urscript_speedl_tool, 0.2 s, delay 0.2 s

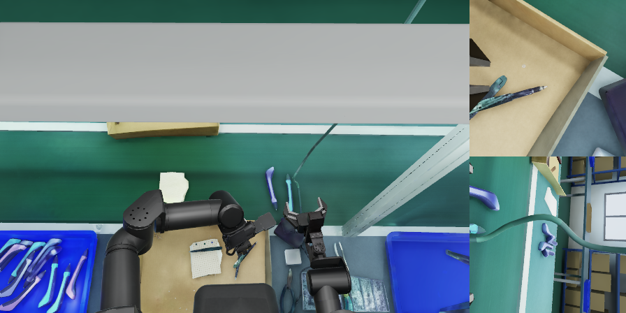R 231 1231 394, -13 27 95, 99 -2 14, 107. L 8 1298 241, 0 100 0, 48 0 -88, 21. Camera 1356, 0 91 41, 100 0 0

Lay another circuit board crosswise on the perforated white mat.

speedl(in_tool([0.000, 0.000, 0.000, 0.00, 0.00, 0.00]), a=5) # right
rq_move(0) # right
speedl(in_tool([0.047, 0.028, 0.017, 0.00, 0.00, -0.31]), a=5) # left
rq_move(191) # left
